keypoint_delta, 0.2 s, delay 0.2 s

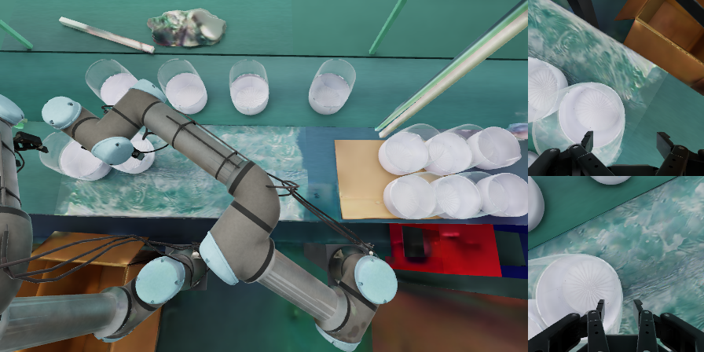R -469 778 262, 0 100 0, 89 0 -45, 44. L -768 713 232, 0 100 1, -87 0 -50, 88. Camera 910, 0 97 23, 100 0 0

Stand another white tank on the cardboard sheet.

R499506501537500480466499517 L500500500500500500500500500
